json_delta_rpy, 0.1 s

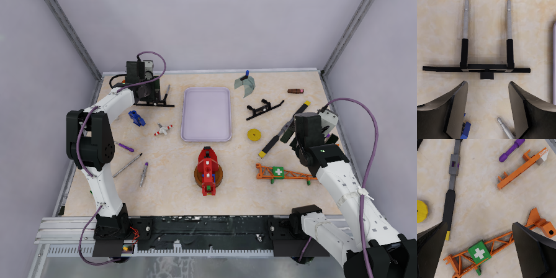R 265 -327 154, 67 -39 -64, -56 -82 -8, 87. L 535 250 94, 72 -4 -70, -5 -100 0, 54. Camera -114 -18 855, 49 2 -87, 0 -100 -2

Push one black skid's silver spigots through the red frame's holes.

{"left": {"position": {"x": 0.3, "y": 0.0, "z": -3.1}}}
